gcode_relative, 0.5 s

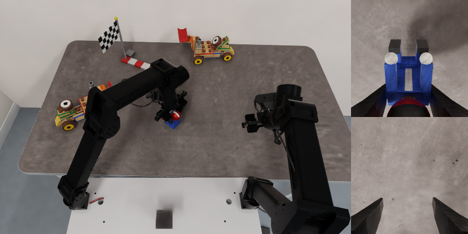R 233 -333 174, 42 5 -91, 14 -99 1, 56. L 307 -38 85, -17 -17 -97, 74 -67 -1, 44. Camera -142 -32 836, 52 -1 -86, 0 -100 1

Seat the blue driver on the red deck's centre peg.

T1 G91 G1 X0.0 Y0.0 Z0.0 A0.0 B0.0 C0.0 S56.1
T2 G91 G1 X0.0 Y-0.3 Z-0.5 A0.0 B0.0 C0.0 S0.0
